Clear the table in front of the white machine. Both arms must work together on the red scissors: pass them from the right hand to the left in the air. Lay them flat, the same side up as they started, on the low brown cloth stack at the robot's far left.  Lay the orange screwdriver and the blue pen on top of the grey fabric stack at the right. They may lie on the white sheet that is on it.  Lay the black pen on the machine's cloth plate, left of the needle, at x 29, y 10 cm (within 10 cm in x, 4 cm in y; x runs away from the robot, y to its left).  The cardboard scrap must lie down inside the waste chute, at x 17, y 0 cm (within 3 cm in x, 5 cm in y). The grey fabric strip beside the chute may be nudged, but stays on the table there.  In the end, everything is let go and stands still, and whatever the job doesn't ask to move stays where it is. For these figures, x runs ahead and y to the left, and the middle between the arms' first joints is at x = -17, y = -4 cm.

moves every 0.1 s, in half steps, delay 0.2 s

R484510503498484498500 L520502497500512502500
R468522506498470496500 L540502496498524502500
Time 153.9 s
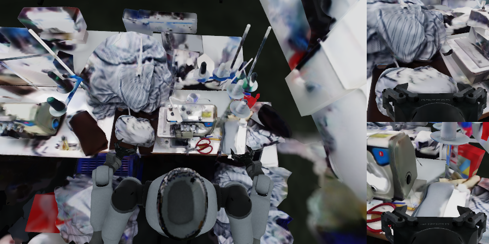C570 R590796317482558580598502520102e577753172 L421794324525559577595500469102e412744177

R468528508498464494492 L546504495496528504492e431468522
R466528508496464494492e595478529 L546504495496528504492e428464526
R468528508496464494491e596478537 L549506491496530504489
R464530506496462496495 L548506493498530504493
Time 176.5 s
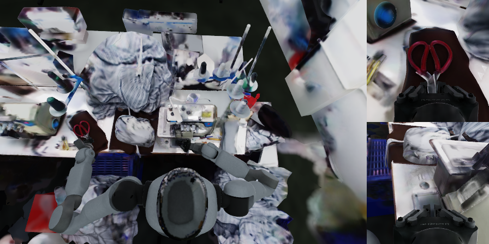C570 R491831328430563533528482594008e617765256 L331831339461571558582500557022e373738214

R550486501499484490507 L516506507
R550492501497484488511 L506504502
R559496487493476484510
R574494502495474482517 L498502498500500500521
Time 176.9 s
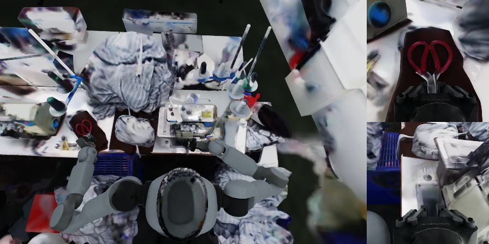C570 R500828325431569522515484598019e624757258 L334832341461572558583500556022e373738215

R574496498495472482512 L498502498500500500521
R578498502495472482514 L498502498498500500518
R580500502495472482508 L500502496498500500506
R552502507497486488505 L500502496
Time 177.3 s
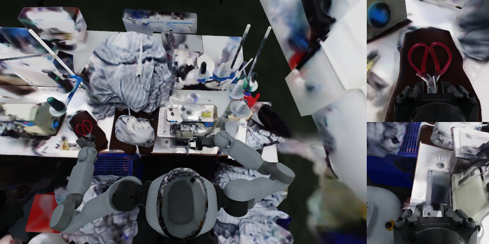C570 R513827322437578504493489599037e628750263 L334832341461571558583499556039e373738214

R544504508497490490500e502496506 L509478482
R552508501495484490500e500496508 L520452471
R551506511497484490500 L526444471
R536504510498492492500 L521462485
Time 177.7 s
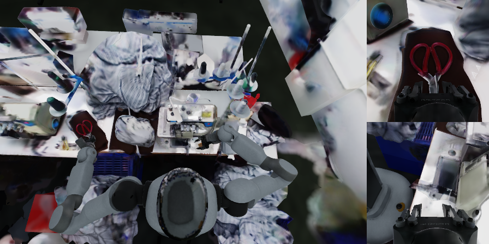C570 R526828322446583492476494597043e629746267 L334828338460572557582500557042e374737212

R528504506498492494500 L515472485
R530506500498490494500 L513472483
R530506506498492494500 L513472485
R526504503498494496500 L513476489e499476486
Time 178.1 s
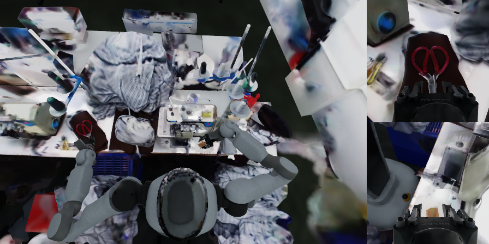C570 R532828323451586487469496595043e629744269 L337820334461572558582500557042e375733206

R520504505498496496500 L509482488e495472490
R518504501498496496500 L506484492
R514502501 L506486494
R512502501498496498500 L506490494
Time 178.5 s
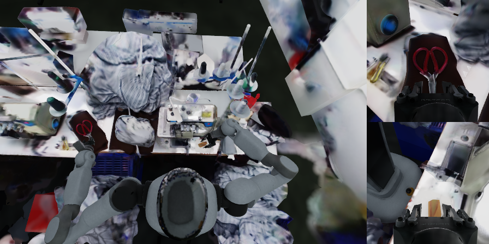C570 R536829323454587484465498594043e629743270 L339817332461572558583500556042e376731203

R514502501 L504494492
R512502505500498498500 L504492492e494480496
R512502501498496498500e503486510 L504492492e494476496
R508502500e503484510 L504494498
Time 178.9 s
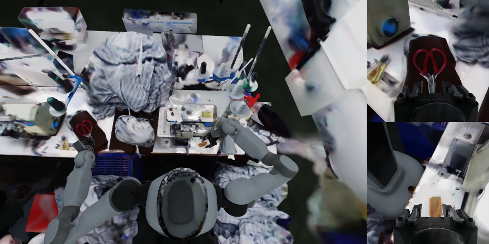C570 R538829323455588483463499593043e629743272 L340814331461572558582499557042e376729202

R506502502 L504496500
R504502500
hold
hold
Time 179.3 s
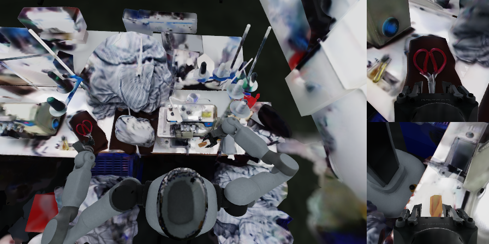C570 R539829324456588481461500592043e629741273 L340813331461572558583500556042e375727201

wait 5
R498504502500504500500
R494506504
R494510502500506500500
R490510503
R490510501500504500500
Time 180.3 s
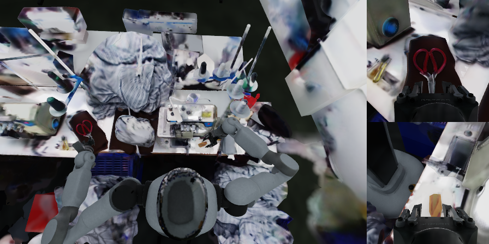C570 R539830325456588483464500593043e629742273 L341813331461572558583500556042e375727201

R488510503500506500500
R490510501
R490508503500504500500
R492510502
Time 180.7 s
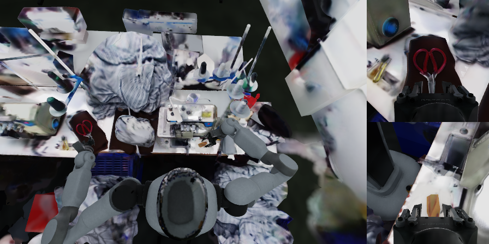C570 R537832325455588485467500594043e629743273 L341813331461572558583500556042e375727201

R492512498
R492514498
R490514495
R490514495
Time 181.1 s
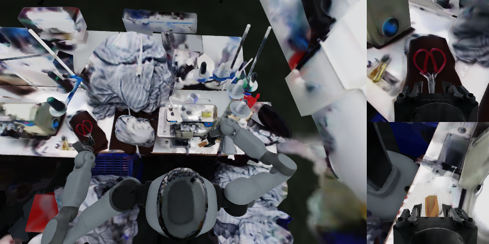C570 R536834326455588486469500595043e628743273 L341813331461572558583500556042e375727201

R492510496
R494510496
R494510498
R494512496
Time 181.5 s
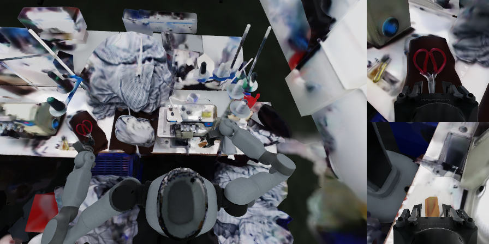C570 R535836325455588486469500595043e627745273 L341813331461572558583500556042e375727201

R492510498
R492510496
R500500500
R500500500
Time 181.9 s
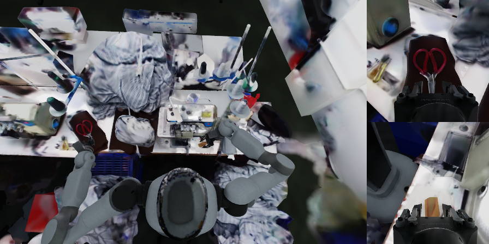C570 R534837325455588486469499595043e627745273 L341813331461572558583500556042e375727201

hold
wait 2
R498500500500500500460
R498500500500500500460
R500502500500500500468
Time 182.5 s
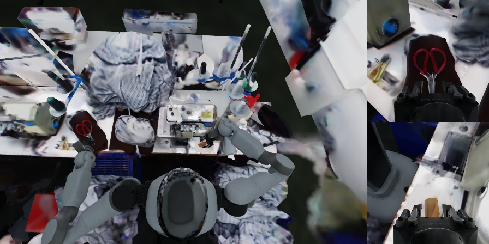C570 R534837325455588485469500595032e627745274 L341813331461572558583500556042e375727201

R500502500500500500472
R500500500500500500472
R500500500500500500472
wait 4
R489474487502508506490
R479450477505514510490
R465450476507520514490
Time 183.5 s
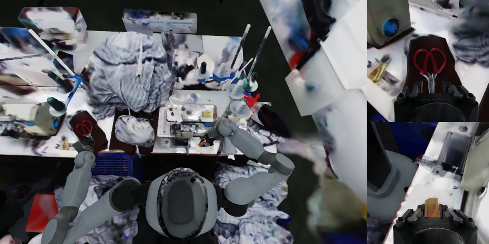C570 R533836325453587487471499596029e628745272 L341813331461572558583500556042e375727201

R451460483507522516490
R445480489505522516490
R442490497507522516490
R440496499507524516490
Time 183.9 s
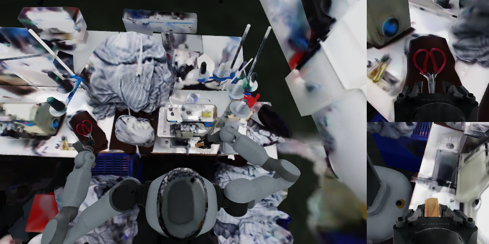C570 R526829323444583498485492599029e631744265 L341813331461572558583500556042e375727201

R438496497505524518490e488534463
R436494497505522518490e484540465
R438496499505522518490
R438496503505520516490
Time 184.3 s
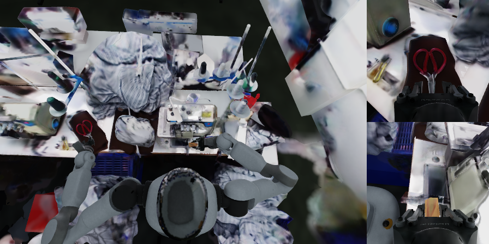C570 R513828324435575515507485599029e629750258 L341813331461572558583500556042e375727201

R440498503503518514490
R438496507503516512490
R440500507503514512490
R446504507503512510490
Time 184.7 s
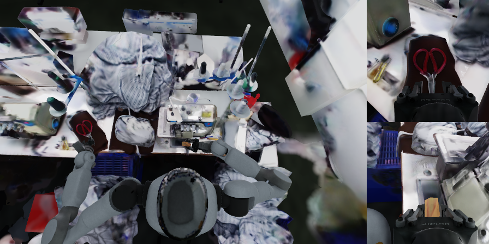C570 R502829326432568526520483596029e625757254 L341813331461572558583500556042e375727201

R458512508502508506490
R468516508502504504490
R475520509
R482522507
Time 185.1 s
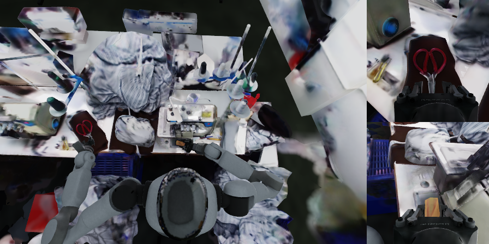C570 R492830328430563533529482594029e618765253 L341813331461572558583500556042e375727201

R484518507
R485516509
R488512507
R490508505
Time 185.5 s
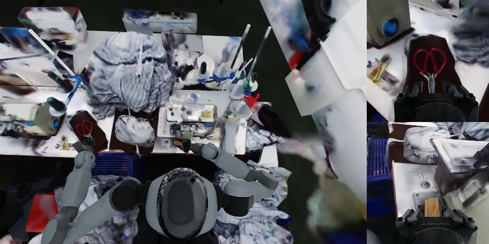C570 R489834329430563533529482594029e615768254 L341813331461572558583500556042e375727201

R494504506
R494502506
R494504506
R492506506
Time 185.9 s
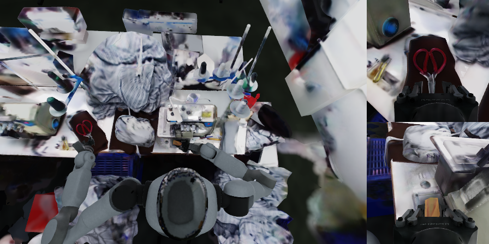C570 R487836330430563533529482594029e613769255 L341813331461572558583500556042e375727201

R492506506
R494504504
R496500504
R498498502
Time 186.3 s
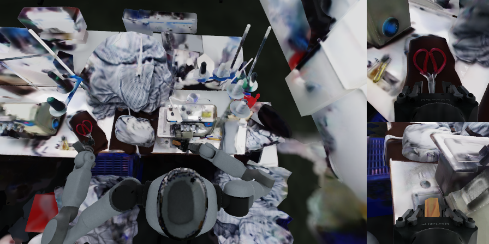C570 R486838331430563533529482594029e612770256 L341813331461572558583500556042e375727201

R498496502
R498496502
R498496502
R498496502
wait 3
R500498500500502500514
R500498500500502500509
R500500496498500500507
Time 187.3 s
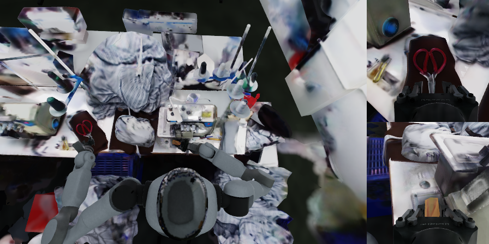C570 R486838331430563534529482594029e612771256 L341813331461572558583500556042e375727201

hold
hold
hold
R527470489
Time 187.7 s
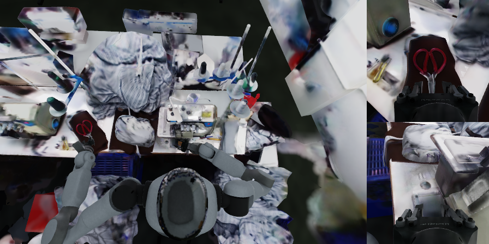C570 R485838331430563534529483594037e613770255 L341813331461572558583500556042e375727201

R553440477
R571450482498498496500
R573474490494494492500
R568486500495496490500
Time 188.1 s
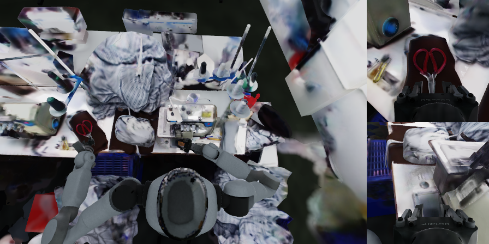C570 R492831328430564533529483594037e618765254 L341813331461572558583500556042e375727201

R570490506495496490500
R572494500493494490500
R574494508495496488500
R572494506495496488494
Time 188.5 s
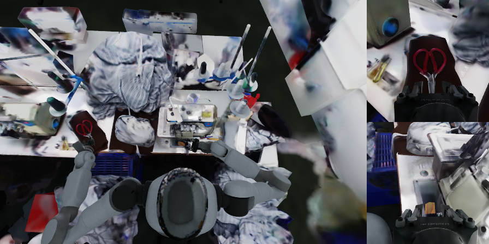C570 R506829327433570527525487596037e626756253 L341813331461572558583500556042e375727201

R574494504493496488494
R574496506493496490500
R574496508493496490500
R580498506493496488500
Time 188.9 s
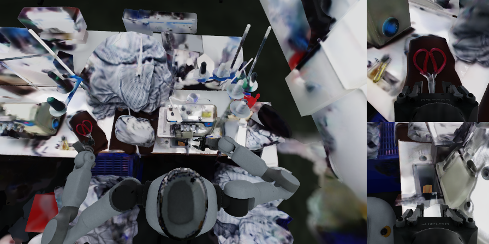C570 R521827327439576520519490598031e632747253 L341813331461572558583500556042e375727201

R576496508495496488500
R573498512495496490500
R575500516495496490500
R577502518495498490500
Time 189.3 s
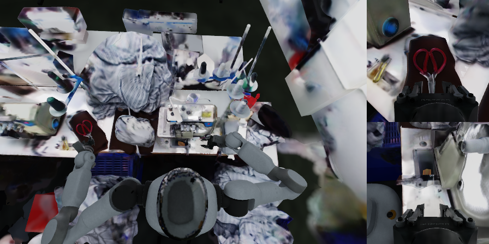C570 R534827327443581514516494599031e635741253 L341813331461572558583500556042e375727201

R575502524497498490500e504490498
R575504528496498492500e502494500
R567504526496500494500
R545504518
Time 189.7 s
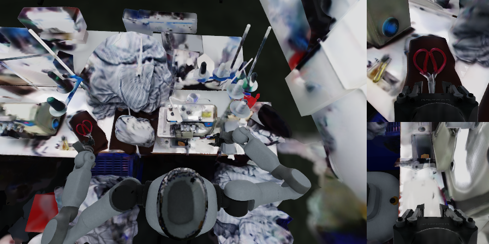C570 R548827330448585509512497599031e637737253 L341813331461572558583500556042e375727201

R537502516498500496500
R535504514
R535504516498500496500
R529504512
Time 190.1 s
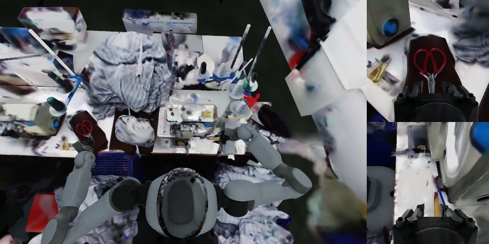C570 R556827333450586507512499599031e637736254 L341813331461572558583500556042e375727201

R521502511500498498500
R518504507
R516504507498500498500
R514504505
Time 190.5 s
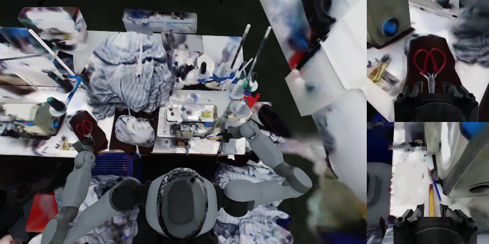C570 R561827336451587506511499599031e637736255 L341813331461572558583500556042e375727201

R514502507
R514504505
R512504503500498498500
R508502500
